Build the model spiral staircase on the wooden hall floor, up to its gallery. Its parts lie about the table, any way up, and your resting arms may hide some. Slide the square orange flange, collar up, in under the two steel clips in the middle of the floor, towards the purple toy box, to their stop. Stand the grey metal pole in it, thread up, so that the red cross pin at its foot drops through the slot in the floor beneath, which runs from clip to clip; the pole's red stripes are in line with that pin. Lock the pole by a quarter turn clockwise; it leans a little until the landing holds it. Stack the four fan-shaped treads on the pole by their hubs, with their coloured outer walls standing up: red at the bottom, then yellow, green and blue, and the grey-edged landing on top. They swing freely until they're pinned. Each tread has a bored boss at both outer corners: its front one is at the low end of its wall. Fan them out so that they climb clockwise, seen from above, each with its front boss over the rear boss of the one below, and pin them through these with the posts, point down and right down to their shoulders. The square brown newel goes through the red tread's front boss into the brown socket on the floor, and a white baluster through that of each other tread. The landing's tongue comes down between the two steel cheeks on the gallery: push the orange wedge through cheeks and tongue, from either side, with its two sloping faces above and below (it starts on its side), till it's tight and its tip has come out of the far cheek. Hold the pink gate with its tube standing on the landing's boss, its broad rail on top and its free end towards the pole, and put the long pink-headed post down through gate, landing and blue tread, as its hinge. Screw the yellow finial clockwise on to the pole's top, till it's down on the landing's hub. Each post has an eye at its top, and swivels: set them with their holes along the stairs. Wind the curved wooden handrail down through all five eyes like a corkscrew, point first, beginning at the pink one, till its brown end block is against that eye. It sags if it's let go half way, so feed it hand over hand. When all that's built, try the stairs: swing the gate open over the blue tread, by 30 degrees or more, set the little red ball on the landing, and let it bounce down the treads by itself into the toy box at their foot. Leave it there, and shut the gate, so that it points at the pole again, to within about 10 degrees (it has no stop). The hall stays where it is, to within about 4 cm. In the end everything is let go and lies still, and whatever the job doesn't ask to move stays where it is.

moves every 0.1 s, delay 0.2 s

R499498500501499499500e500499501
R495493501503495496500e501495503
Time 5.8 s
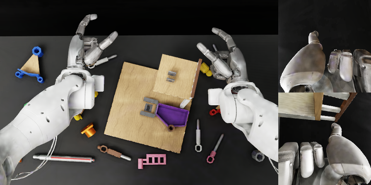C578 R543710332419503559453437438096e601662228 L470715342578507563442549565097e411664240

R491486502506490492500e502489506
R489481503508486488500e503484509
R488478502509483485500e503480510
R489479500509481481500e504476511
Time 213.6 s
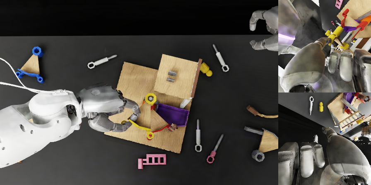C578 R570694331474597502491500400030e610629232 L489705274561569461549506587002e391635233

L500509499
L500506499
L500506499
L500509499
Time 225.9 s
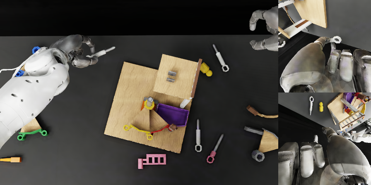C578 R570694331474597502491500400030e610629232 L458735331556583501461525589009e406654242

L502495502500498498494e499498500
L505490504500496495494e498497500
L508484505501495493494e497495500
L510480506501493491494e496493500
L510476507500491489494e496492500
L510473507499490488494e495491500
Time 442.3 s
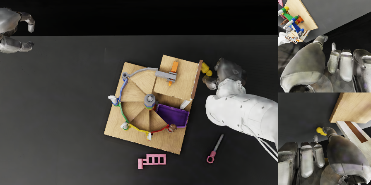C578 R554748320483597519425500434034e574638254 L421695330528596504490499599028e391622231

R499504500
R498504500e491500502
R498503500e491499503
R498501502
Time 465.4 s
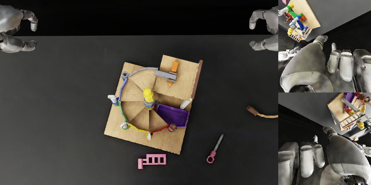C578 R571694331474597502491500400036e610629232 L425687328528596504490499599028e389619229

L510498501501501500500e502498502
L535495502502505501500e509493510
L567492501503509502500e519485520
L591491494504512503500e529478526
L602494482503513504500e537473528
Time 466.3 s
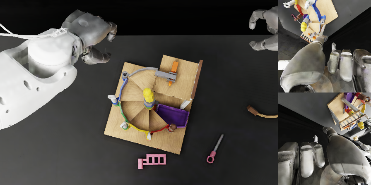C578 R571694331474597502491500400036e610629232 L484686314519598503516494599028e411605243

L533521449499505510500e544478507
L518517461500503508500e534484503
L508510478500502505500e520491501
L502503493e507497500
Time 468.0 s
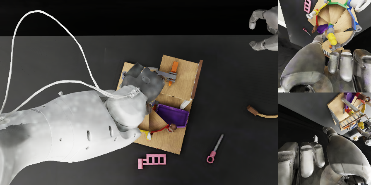C578 R571694331474597502491500400036e610629232 L501700291503600501524499597042e438593248

L500504501e510497500
L500503500
L500503500
L501504500
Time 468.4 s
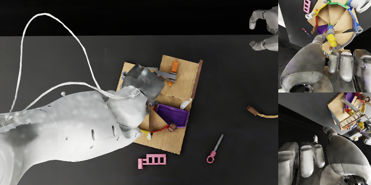C578 R571694331474597502491500400036e610629232 L501702291503600501524499597042e440594249

L501503501
L500503501
L500504500
L500504500
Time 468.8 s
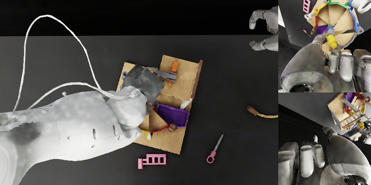C578 R571694331474597502491500400036e610629232 L501703291503600501524499597042e440594249

L500503500
L500503500e506500500
L500504500e506500500
L501502500500500500460
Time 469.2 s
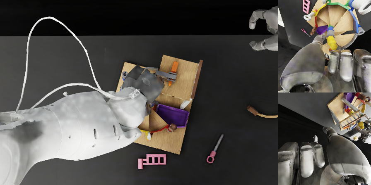C578 R571694331474597502491500400036e610629232 L501705291503600501524499597042e441595250

L501500500500500500460
L500500500500500500481
L500501500500500500481
L500500500500500500481
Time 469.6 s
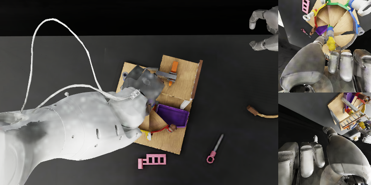C578 R571694331474597502491500400036e610629232 L501705291503600501524498597023e442595250

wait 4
L500501500500509500490
L500502500500517500490
L499501500500525500490
L499500500500532500490
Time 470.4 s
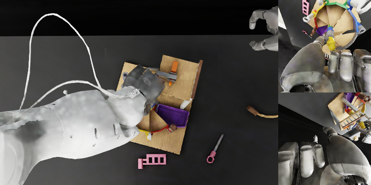C578 R571694331474597502491500400036e610629232 L501705292503600501542498591023e441595250

L499499500500533501490e489508503
L500500500500532500490e490512505
L499503500499532500490
L500504500500533500490
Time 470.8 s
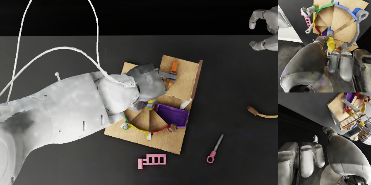C578 R571694331474597502491500400036e610629232 L501705292503600499581498558023e439598251

L500505499500527500490
L499504499499521500490
L499503499500511501490e497509504
L499502498e495505501
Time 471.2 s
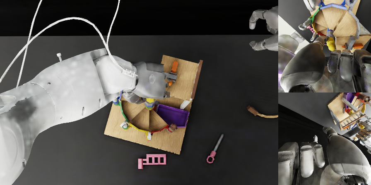C578 R571694331474597502491500400036e610629232 L502705292503600498597497525023e439602253

L498500499
L498500499
L500500500
hold
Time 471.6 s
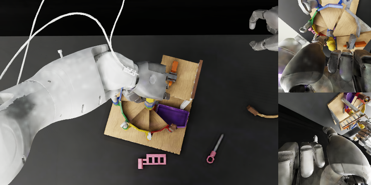C578 R571694331474597502491500400036e610629232 L502705292502600499597498525023e439603254

hold
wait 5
L499500500500500500516
L499500500500500500516
L500500500500500500513
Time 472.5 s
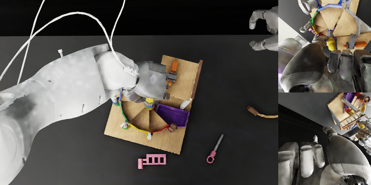C578 R571694331474597502491500400036e610629232 L502705292502600498597498524023e439603254

hold
hold
hold
hold
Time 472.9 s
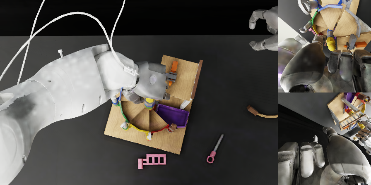C578 R571694331474597502491500400036e610629232 L502705292502600498597499525032e438603253

L500500500500487499500
L500500500500475499500
L499499501501465500500
L499499500501457500500
L499499500500463500500
L499500501500471500500
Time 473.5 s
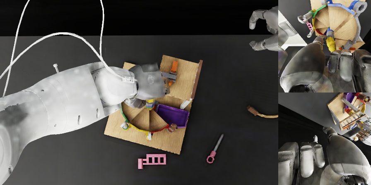C578 R571694331474597502491500400036e610629232 L501706292503600500571497570032e436600252

L500500500500485500487
L500500499500497500487
L500500500500500500495
hold
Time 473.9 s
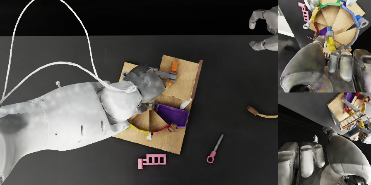C578 R571694331474597502491500400036e610629232 L501706292503600501551497586024e435599251

hold
hold
L500499500500500500480
L500499500500500500480
L500500500500500500480
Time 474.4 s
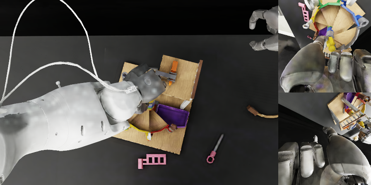C578 R571694331474597502491500400036e610629232 L501706292503600501551498586024e435599251

hold
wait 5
L500500501500508500490
L500501501500517500490
L500503500500525500490
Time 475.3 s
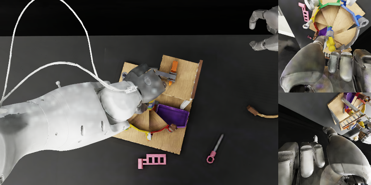C578 R571694331474597502491500400036e610629232 L501706292503600501559498581024e435599251

L500504500500531500490
L500503500500532501490
L499501500500532501490
L499501499500526501490
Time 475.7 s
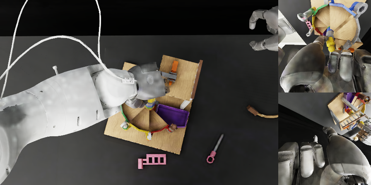C578 R571694331474597502491500400036e610629232 L502706292503600500586497550024e436601252

L499501499500520501490
L499501499500511501490
L499503499
L499503500
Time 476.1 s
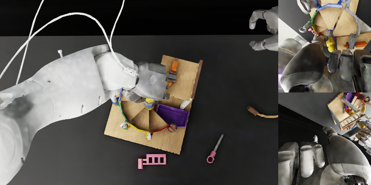C578 R571694331474597502491500400036e610629232 L502706292502600499597498522024e438604254

L499502500
L500500500
hold
L499500500
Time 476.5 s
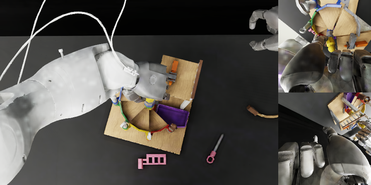C578 R571694331474597502491500400036e610629232 L502706292502600499598498522024e438604254

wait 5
L500500500500500499515
L500500500500500499515
L500500500500500500512
hold
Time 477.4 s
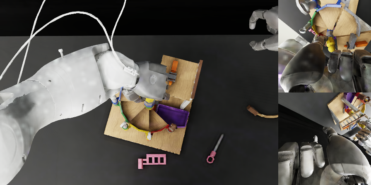C578 R571694331474597502491500400036e610629232 L502706292503600499597498522031e438604254

hold
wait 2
L500500500500488500500
L500500500500476500500
L500499501501464499500
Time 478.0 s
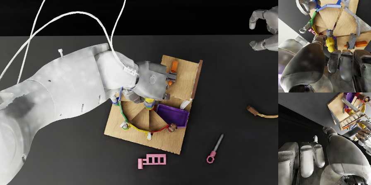C578 R571694331474597502491500400036e610629232 L502706292502600499596498530032e437603253

L500499500501456499500
L499499500500463500500
L499499501500471500500
L500500501500485500487
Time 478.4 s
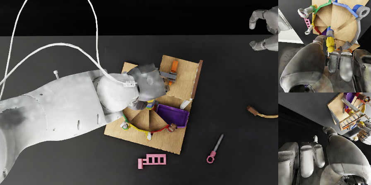C578 R571694331474597502491500400036e610629232 L501706292503600501564497577032e435600251

L500500500500498500487
hold
hold
hold
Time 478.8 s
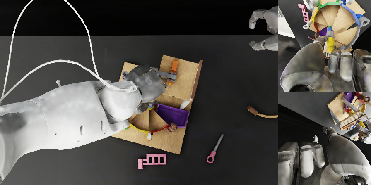C578 R571694331474597502491500400036e610629232 L501706292503600501554497584024e434599251

hold
L500500500500500500479
L500500500500500500479
L500500500500499500480
hold
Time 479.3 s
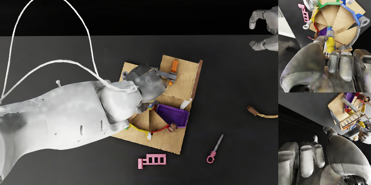C578 R571694331474597502491500400036e610629232 L501706292503600501554497584024e434599251

hold
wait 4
L500500500500509500490
L500501500500518500490
L500503501500525500490
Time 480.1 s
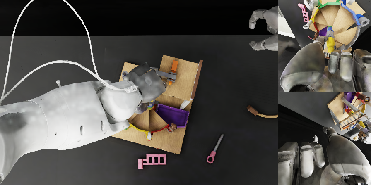C578 R571694331474597502491500400037e610629232 L501706292503600501558497581024e435600251

L500504501500531500490
L499503501500532501490
L499500501500532501490
L499499500500526501490
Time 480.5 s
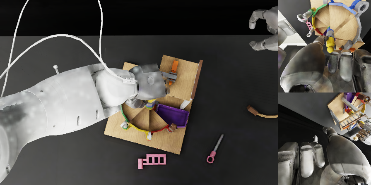C578 R571694331474597502491500400037e610629232 L502706292503600499591497542024e436602253

L499500500501520501490
L499500500500511500490
L499502500
L499504500
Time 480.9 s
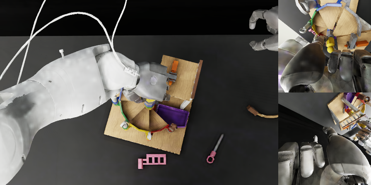C578 R571694331474597502491500400037e610629232 L502706292503600499598497519024e438605254

L499503500
L500500500
hold
L499500500
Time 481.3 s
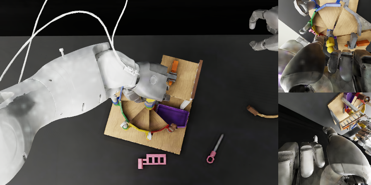C578 R571694331474597502491500400037e610629232 L502706292503600499598497519024e438605254

hold
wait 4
L500500500500500500514
L500500500500500500514
L500500500500500500511
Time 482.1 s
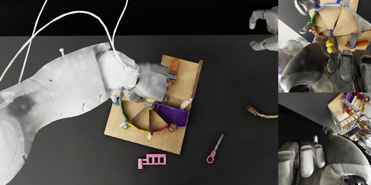C578 R571694331474597502491500400037e610629232 L502706292503600499598498519027e438605254

hold
hold
hold
hold
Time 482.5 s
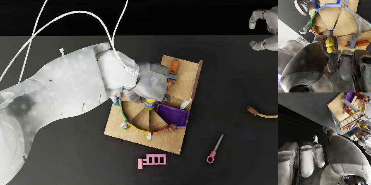C578 R571694331474597502491500400037e610629232 L502706292503600499598498519032e437604254

L500500500500488499500
L500500500500476499500
L499499500500465500500
L499499500500456500500
L499499500500463500500
L500500500500471500500
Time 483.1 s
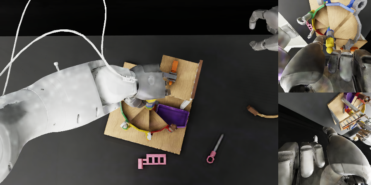C578 R571694331474597502491500400037e610629232 L502706292504600501575497566032e435601252

L500500500500485499487
L500500499500498500487
hold
hold
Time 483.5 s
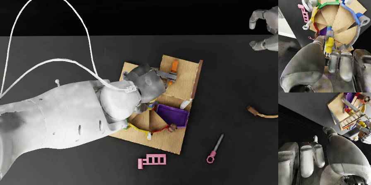C578 R571694331474597502491500400037e610629232 L501706292504600502556497583024e433600251

hold
hold
L500500500500500500480
L500500500500500500480
L500500500500500500480
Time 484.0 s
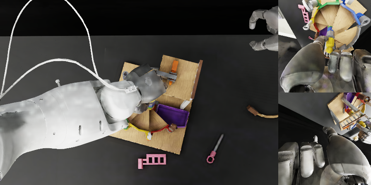C578 R571694331474597502491500400037e610629232 L502706292504600502556497583024e434600251

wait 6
L500500500500509500490
L500502500500517500490
L500503501500525500490
L500502501500531501490
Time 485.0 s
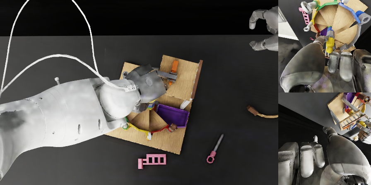C578 R571694331474597502491500400037e610629232 L502706292504600501571497570024e434601252

L499500501500532501490
L499499500500532501490
L500500500500526500490
L500502500500521500490
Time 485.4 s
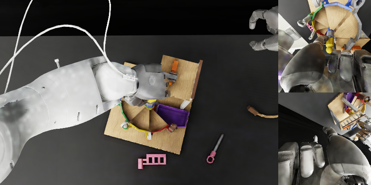C578 R571694331474597502491500400037e610629232 L502706292503600499594497534024e436603253

L499503500500511501490
L499504500
L499502500
L499500500
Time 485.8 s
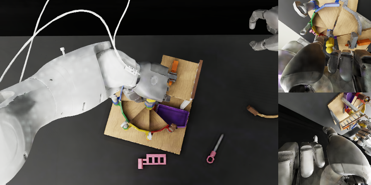C578 R571694331474597502491500400037e610629232 L502706292503600499599497515024e438606255

L500500500
hold
hold
hold
hold
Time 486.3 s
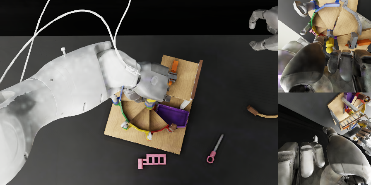C578 R571694331474597502491500400037e610629232 L502706292502600499599498516024e438606255

hold
hold
hold
L500500500500500500515
L500500500500500500515
L499500500500500500512
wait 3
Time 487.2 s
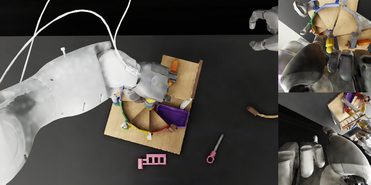C578 R571694331474597502491500400037e610629232 L502706292502600499599498516032e438605254

hold
L500500500500487500500
L500500500500473499500
L500500501500461499500
L499500501500453500500
L499499500500451500500
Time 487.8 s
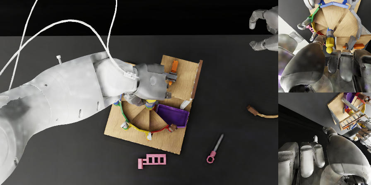C578 R571694331474597502491500400037e610629232 L502706292504600500586497552032e435603253

L499499500500450500500
L499500499500460500500
L500501498500469500500
L501501499500484499487
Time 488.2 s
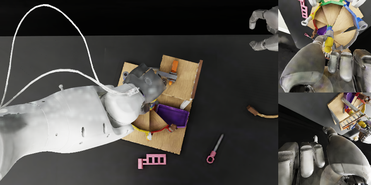C578 R571694331474597502491500400037e610629232 L501706292503600503525497597032e434601252

L501501499499498500487e508495499
Le507494499
hold
hold
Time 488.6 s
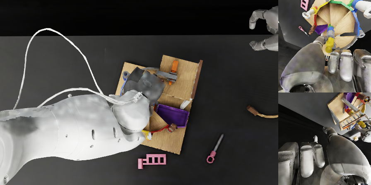C578 R571694331474597502491500400037e610629232 L502706291503600502517497598025e436601252

hold
L500500500500500500479
L500500500500500500479
L500500500500500500479
